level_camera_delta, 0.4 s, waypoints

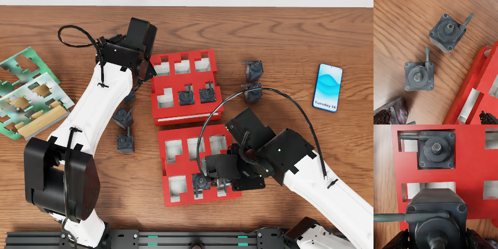R 112 751 129, -27 96 -1, -11 -2 99, 42. L -150 740 387, -22 90 39, 85 -2 52, 62. Camera 903, 0 95 32, 100 0 0

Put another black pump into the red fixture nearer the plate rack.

R500500500500500500458 L477532502499497503501
